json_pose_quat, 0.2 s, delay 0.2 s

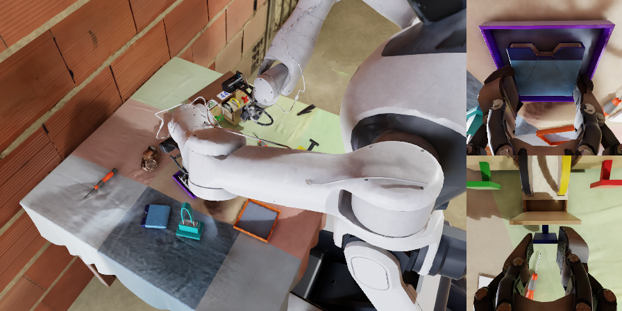R 440 -167 46, 41 -11 -91, -27 -96 0, 30. L 465 107 15, 0 1 -100, -32 -95 -1, 68. Camera 69 600 969, 29 -52 -80, -87 -48 0
{"right": {"position": [0.440, -0.167, 0.046], "rotation": [0.030, 0.967, -0.131, 0.215], "gripper": 0.030}, "left": {"position": [0.465, 0.107, 0.015], "rotation": [0.005, -0.987, 0.164, 0.000], "gripper": 0.068}}

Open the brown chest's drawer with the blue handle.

{"right": {"position": [0.426, -0.163, 0.046], "rotation": [0.029, 0.968, -0.131, 0.213], "gripper": 0.000}, "left": {"rotation": [0.005, -0.987, 0.163, 0.001], "gripper": 0.028}}
